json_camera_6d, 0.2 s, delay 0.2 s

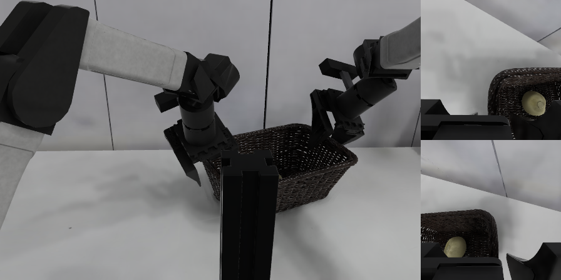R 247 14 866, -50 48 72, 85 9 53, 59. L 5 68 771, 4 54 84, 89 -41 21, 59. Camera 472, 0 -90 -43
{"right": {"position": [0.247, 0.014, 0.866], "rotation": [-0.189, -0.873, 0.450, 0.846, 0.088, 0.526], "gripper": 0.059}, "left": {"position": [0.005, 0.068, 0.771], "rotation": [-0.459, -0.739, 0.493, 0.887, -0.408, 0.214], "gripper": 0.059}}

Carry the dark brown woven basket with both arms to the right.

{"right": {"position": [0.248, 0.010, 0.867], "rotation": [-0.186, -0.877, 0.444, 0.847, 0.086, 0.525], "gripper": 0.059}, "left": {"position": [0.004, 0.066, 0.770], "rotation": [-0.455, -0.742, 0.492, 0.889, -0.405, 0.212], "gripper": 0.059}}
